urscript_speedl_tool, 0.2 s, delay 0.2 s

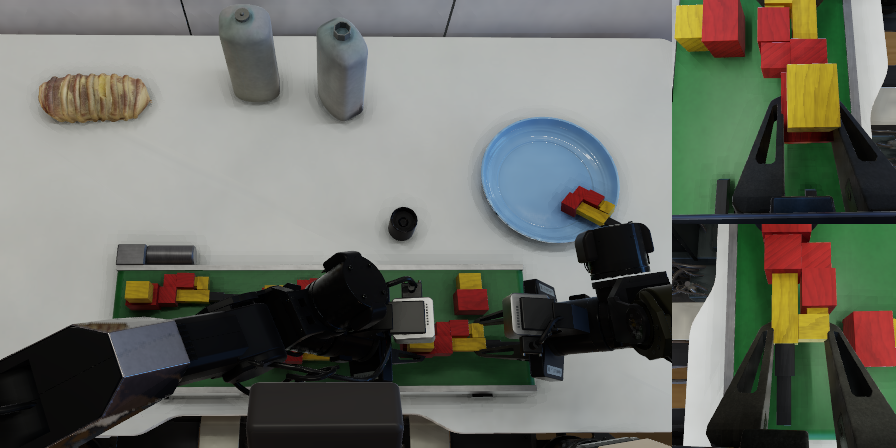R 194 777 149, -74 67 2, 2 -1 100, 31. L 108 779 142, 76 65 0, 1 0 -100, 28. Camera 865, 2 94 35, 100 -2 0

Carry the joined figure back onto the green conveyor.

speedl(in_tool([-0.031, -0.001, 0.029, 0.00, 0.00, 0.00]), a=5) # right
rq_move(255) # right
speedl(in_tool([-0.031, 0.001, 0.024, 0.00, 0.00, 0.00]), a=5) # left
rq_move(255) # left
